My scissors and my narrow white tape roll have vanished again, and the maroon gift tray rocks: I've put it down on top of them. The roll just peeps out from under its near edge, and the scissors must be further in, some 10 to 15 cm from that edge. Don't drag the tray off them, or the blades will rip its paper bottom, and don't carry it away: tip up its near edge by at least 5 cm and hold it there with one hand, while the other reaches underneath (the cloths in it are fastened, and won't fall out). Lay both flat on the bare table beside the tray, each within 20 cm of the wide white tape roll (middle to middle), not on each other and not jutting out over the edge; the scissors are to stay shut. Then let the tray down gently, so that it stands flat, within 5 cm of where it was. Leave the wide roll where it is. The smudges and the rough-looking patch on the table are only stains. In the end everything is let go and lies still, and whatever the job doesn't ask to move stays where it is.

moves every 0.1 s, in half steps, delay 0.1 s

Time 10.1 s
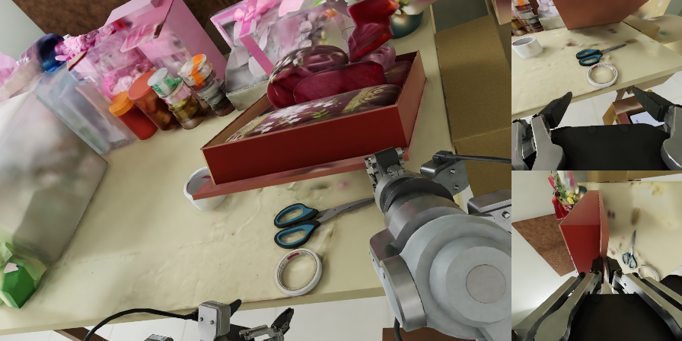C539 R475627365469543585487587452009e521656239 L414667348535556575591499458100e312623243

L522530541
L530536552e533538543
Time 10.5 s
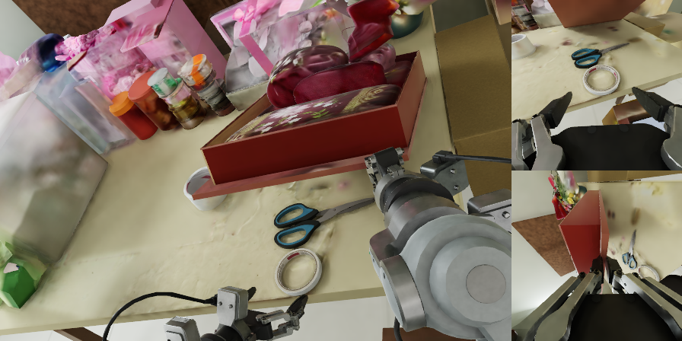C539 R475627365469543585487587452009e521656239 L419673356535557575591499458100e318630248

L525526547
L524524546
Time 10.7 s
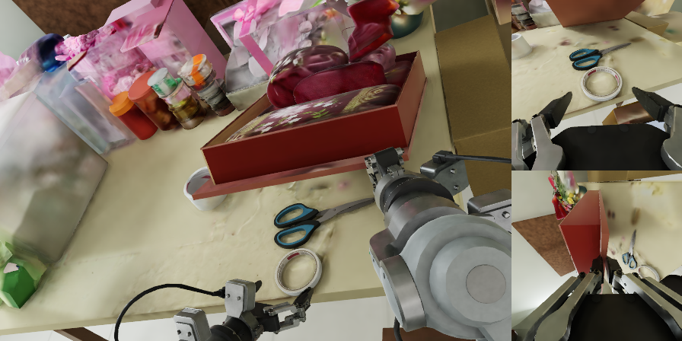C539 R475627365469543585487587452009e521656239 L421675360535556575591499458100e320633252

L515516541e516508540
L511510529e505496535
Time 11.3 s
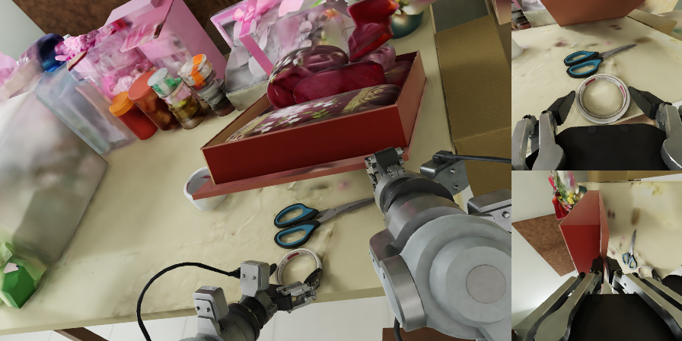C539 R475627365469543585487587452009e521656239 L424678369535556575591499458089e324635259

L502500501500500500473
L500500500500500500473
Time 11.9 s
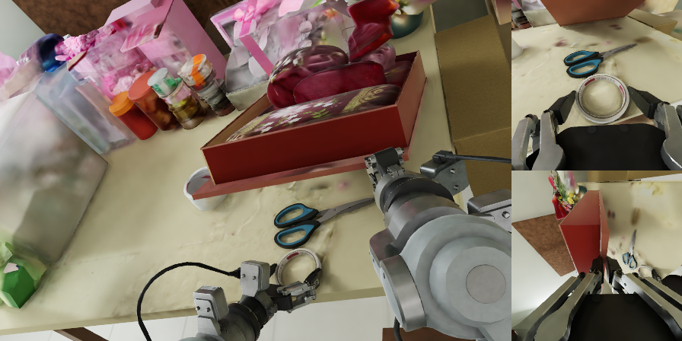C539 R475627365469543585487587452009e521656239 L424678368535557575591499458088e324635260

L500462496e479470520
L502462497
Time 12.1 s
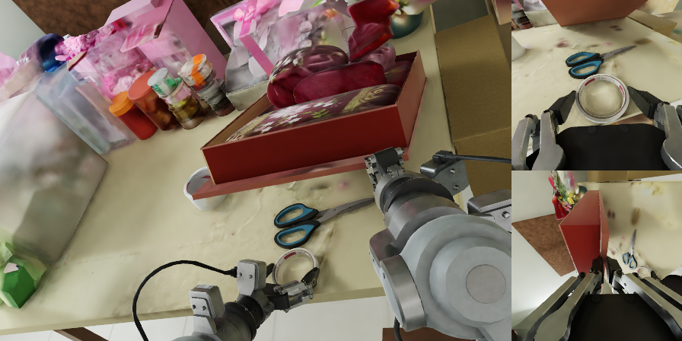C539 R475627365469543585487587452009e521656239 L424676368534557575591499459088e323633261

L504472498
L501486498
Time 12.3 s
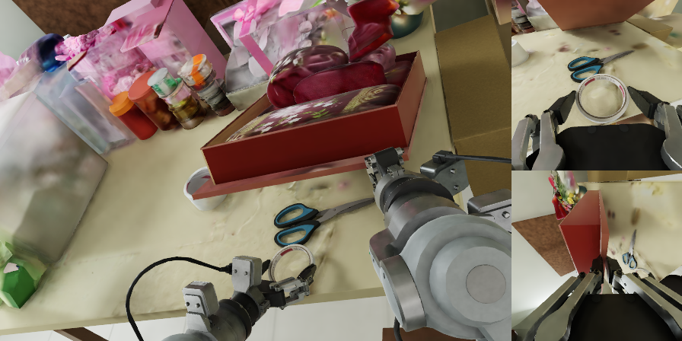C539 R475627365469543585487587452009e521656239 L424672367535557575591499459088e321632262

L502492501e494490506
Le494490506
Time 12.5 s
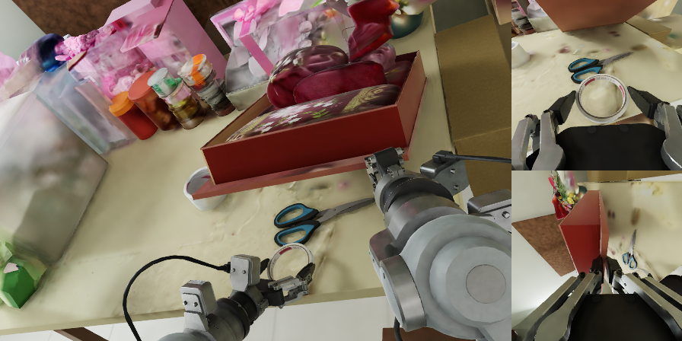C539 R475627365469543585487587452009e521656239 L424671367535557575591499458088e321631263

hold
hold
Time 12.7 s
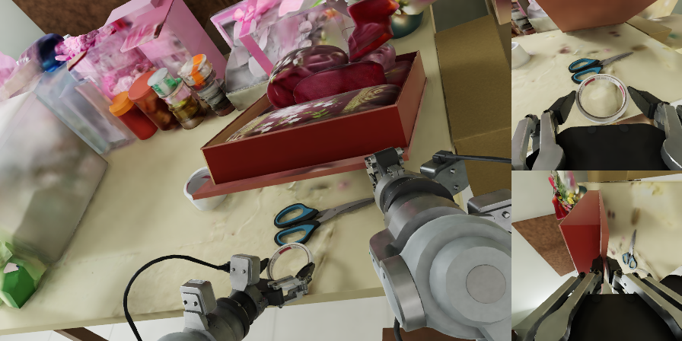C539 R475627365469543585487587452009e521656239 L424671368535557575591499458088e321630263

hold
L489496507
L475496515
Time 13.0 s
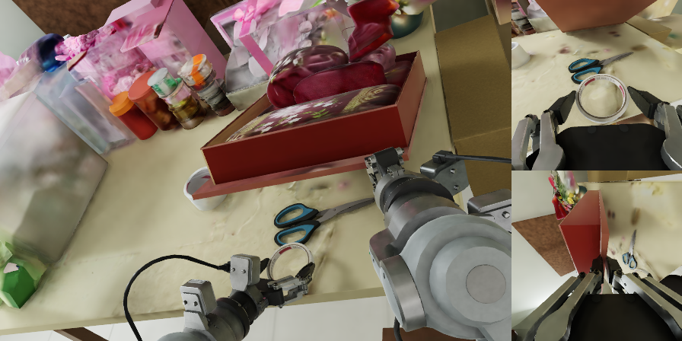C539 R475627365469543585487587452009e521656239 L424671368535557575591499458088e320630263

L454494531
L439496541e464450502
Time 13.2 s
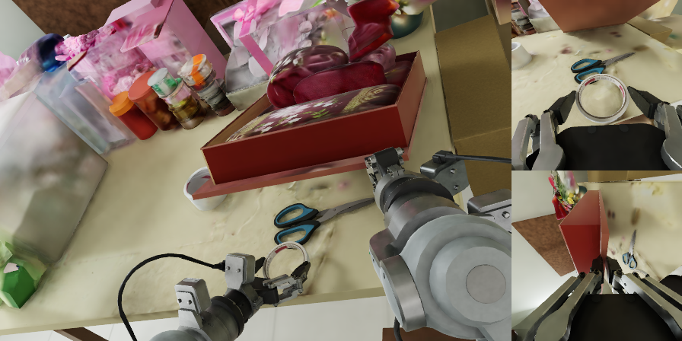C539 R475627365470543585487587452009e521656239 L421671369535557574591499458088e318627263

L435496543e466448503
L438498542
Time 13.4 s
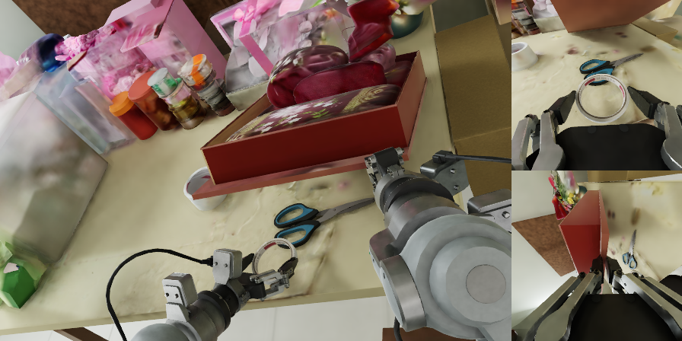C539 R475627365470543585487587452009e521656239 L415670373535556575591499458088e315623263

L436500541
L431496545
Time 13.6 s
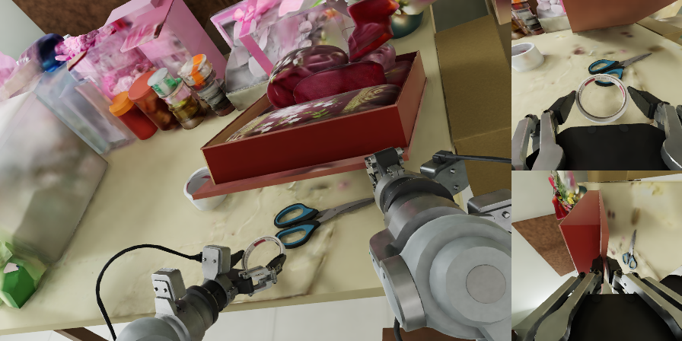C539 R475627365470543585487587452009e521656239 L410670377536557574591499458088e312618263

L454496531
L455498529500496500490
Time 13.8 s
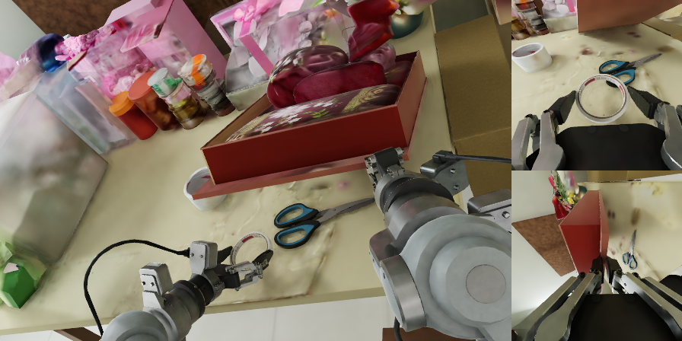C539 R475627365470543585487587452009e521656239 L403670381535557575591499458088e311615263

L449500535501496498490
L431498545502494501490
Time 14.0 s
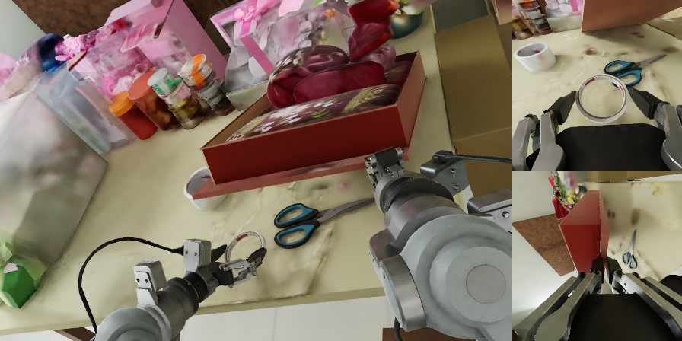C539 R475627365470543585487587452009e521656239 L400670383535556575591498459088e310614263

L455500529
L455498529500494500490
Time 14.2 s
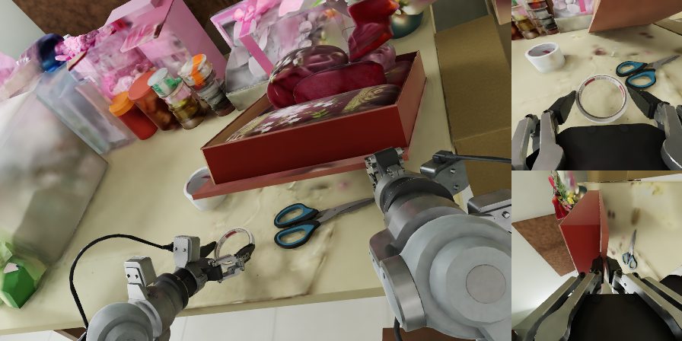C539 R475627365470543585487587452009e521656239 L394670387533556576592499460088e309612262

L447500534
L431498545502494501490
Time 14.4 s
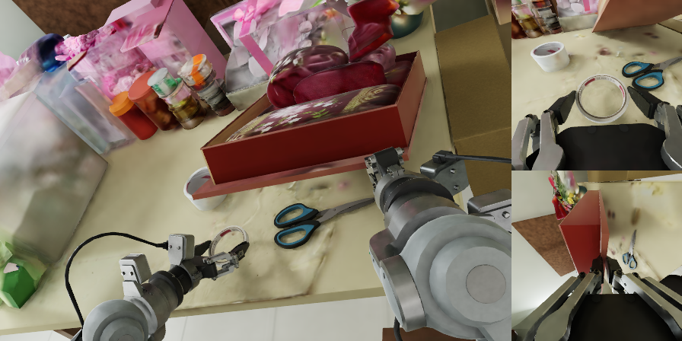C539 R475627365470543585487587452009e521656239 L390670389533556576592498461088e308611262

L453498533502494501490
L458498528500494500490
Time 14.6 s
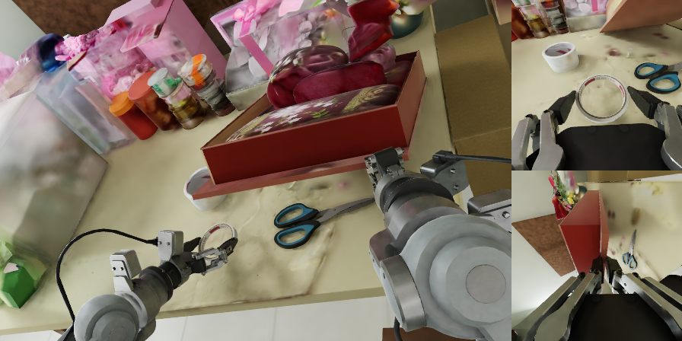C539 R475627365470543585487587452009e521656239 L384670393531556577593499463088e308610263

L447498534
L431498543499494502490
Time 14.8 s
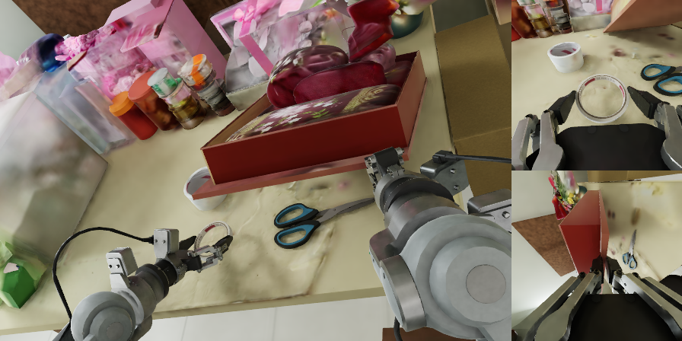C539 R475627365470543585487587452009e521656239 L380670396531556577593498464088e308609263

L449500531501494503490
L458500528500494500490
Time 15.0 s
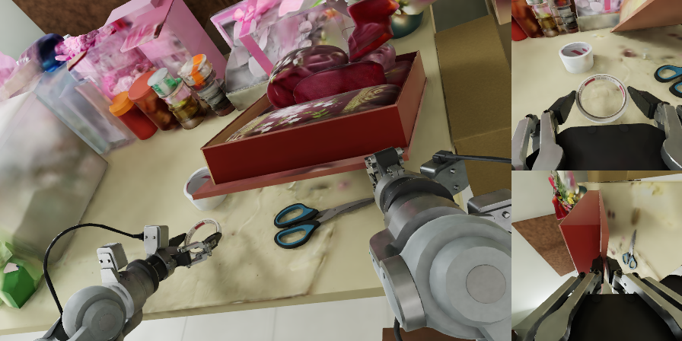C539 R475627365470543585487587452009e521656239 L374670400528556578594499466088e307608263

L449500535
L433498542500494500490
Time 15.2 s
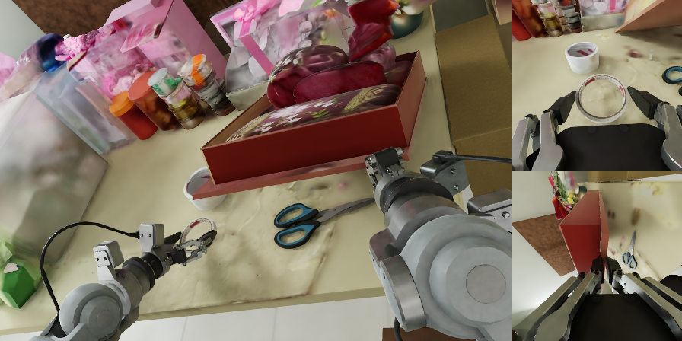C539 R475627365470543585487587452009e521656239 L370670402528556578594499467088e308608264

L452498530502494501490
L456502527500494500490
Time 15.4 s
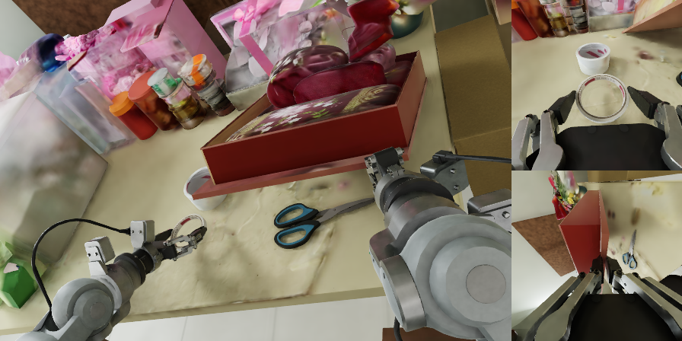C539 R475627365470543585487587452009e521656239 L364670406526556578595499469088e308608265

L450502533
L434500540499494502490
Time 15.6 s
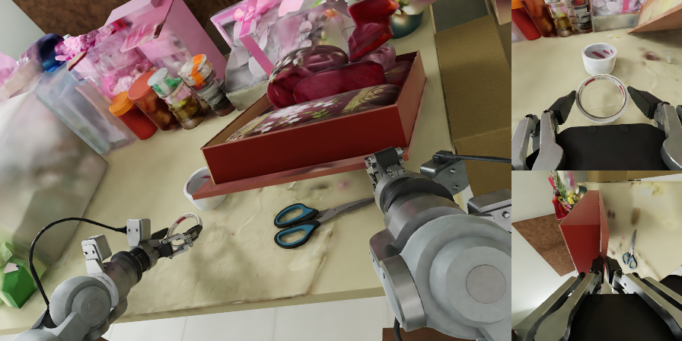C539 R475627365470543585487587452009e521656239 L361670409526556579595498470088e308609266

L453502528499494502490
L469512521
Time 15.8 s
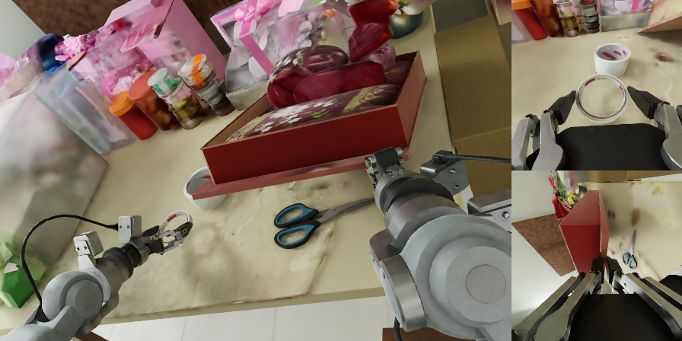C539 R475627365470543585487587452009e521656239 L354669413523556579596499472088e309609267

L470520519500498500490
L465520519
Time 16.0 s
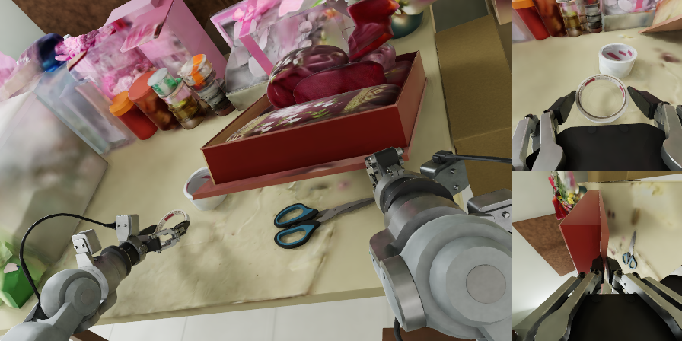C539 R475627365470543585487587452009e521656239 L352671415523556579596499473088e309609268

L476516514
L485518510
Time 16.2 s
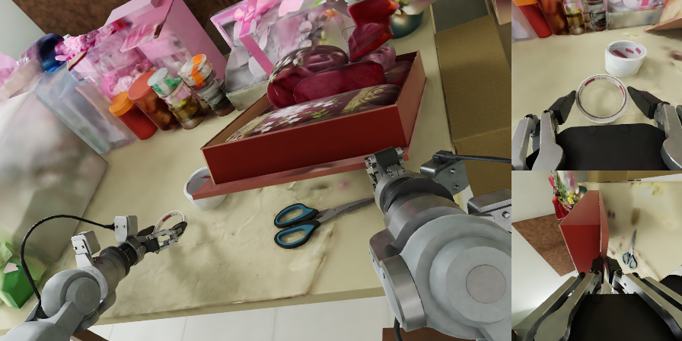C539 R475627365470543585487587452009e521656239 L349672416522556580596499474088e310610269

L492520505
L496520502
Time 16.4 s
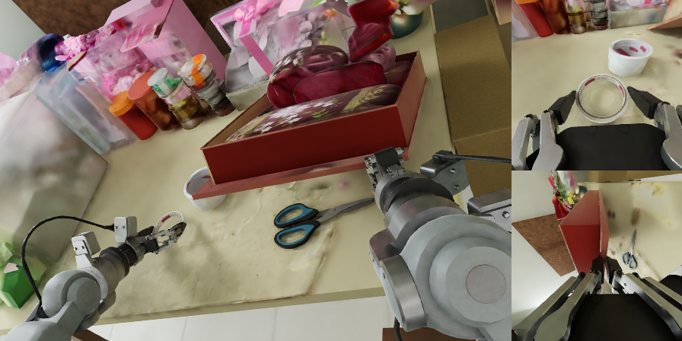C539 R475627365470543585487587452009e521656239 L347674417522556580596499474088e310611269

L497518501
L499516502
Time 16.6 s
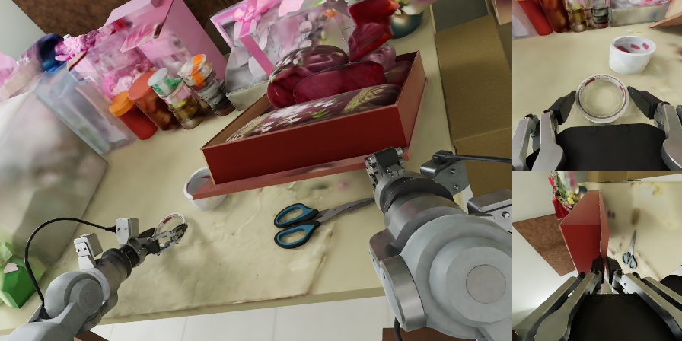C539 R475627365470543585487587452009e521656239 L347675417522556580597499474088e311612269

L499516502
L497516501
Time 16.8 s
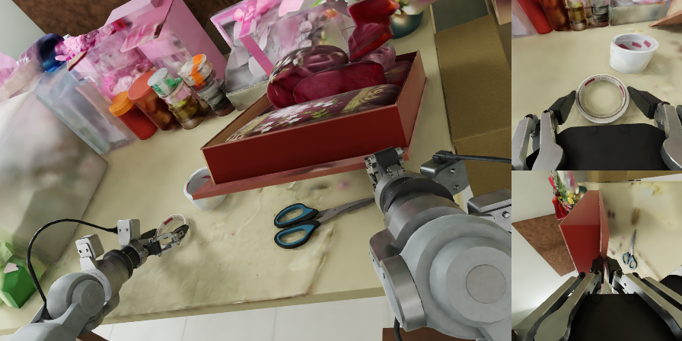C539 R475627365470543585487587452009e521656239 L347677418522556580597499474088e311612270

L497510501500498500514
L500506500500498500513
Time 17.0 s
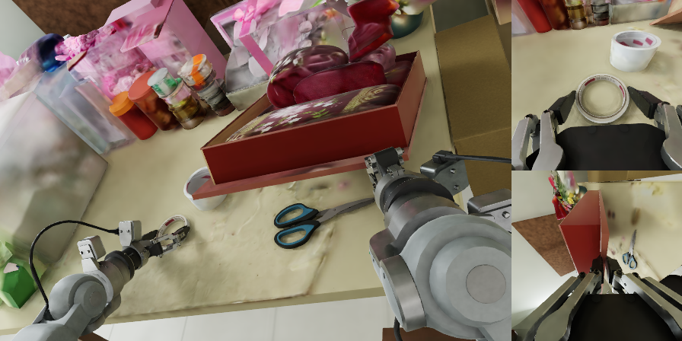C539 R475627365470543585487587452009e521656239 L346678418522556580597499474089e312613270

L503504499498500499511
L504502498
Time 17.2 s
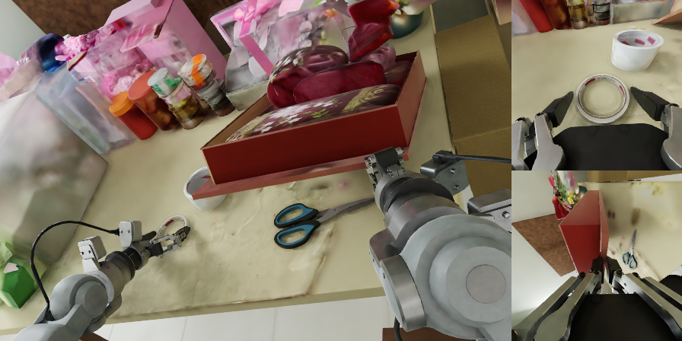C539 R475627365470543585487587452009e521656239 L346678418521556580597500475098e312613270

hold
hold
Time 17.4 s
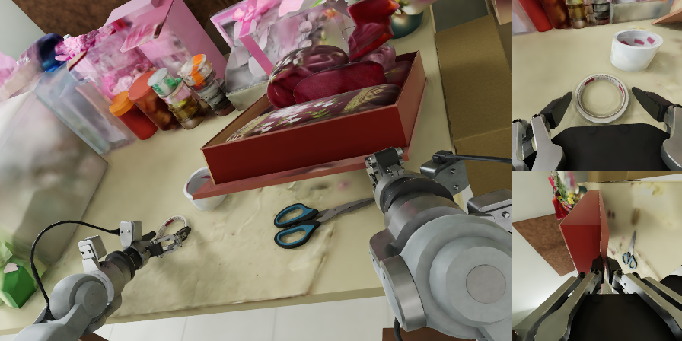C539 R475627365470543585487587452009e521656239 L346678418521556580597499475100e312613270

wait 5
L500492496
L499482490
L503460476
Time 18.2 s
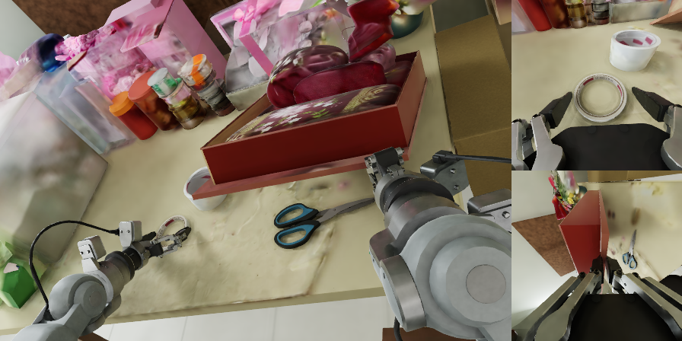C539 R475627365470543585487587452009e521656239 L347677417522557579597499474100e311612269

L509446461502502501500
L537462457502506501500
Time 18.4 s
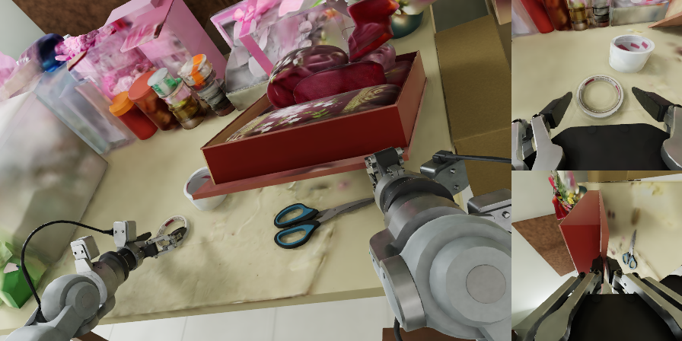C539 R475627365470543585487587452009e521656239 L346673414522557579597499475100e309609267

L556486456502506501500
L566500455500508500500
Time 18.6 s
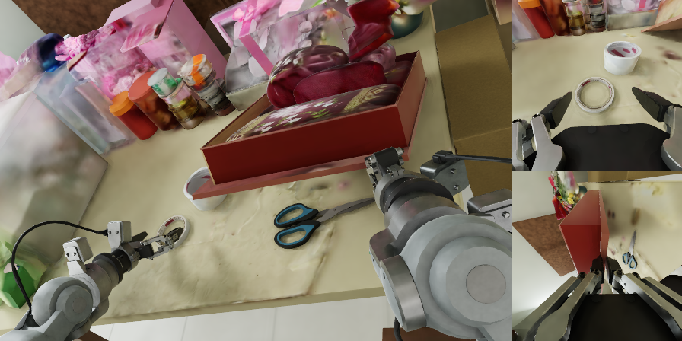C539 R475627365470543585487587452009e521656239 L350670410523556580596499473100e307606264

L563500456500508500500
L562498458500506500500
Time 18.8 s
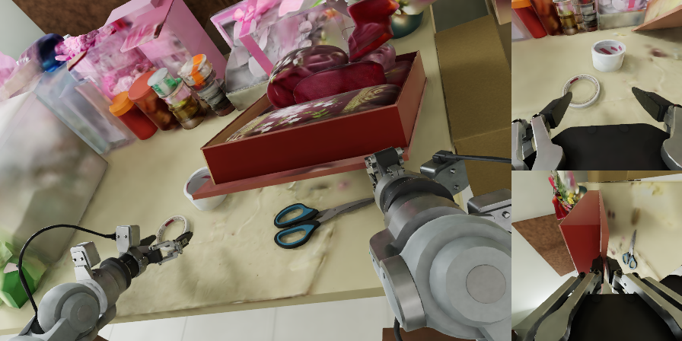C539 R475627365470543585487587452009e521656239 L356670405525556579596499471100e306605262

L563500456500506500500
L563500456500508500500e499506483
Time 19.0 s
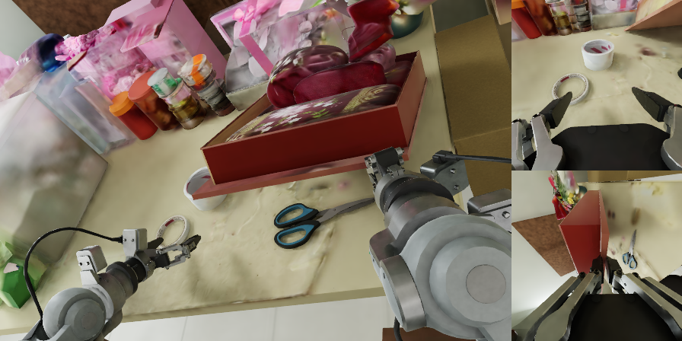C539 R475627365470543585487587452009e521656239 L363670401526556578595499469100e305604261

L563502456500508500500e500510484
L562500458501506498500
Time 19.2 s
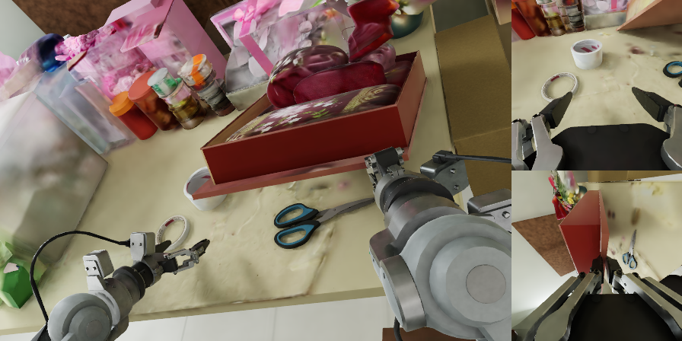C539 R475627365470543585487587452009e521656239 L369670397528557577594499466100e305604260

L563500456501506498500
L563500456500506500500
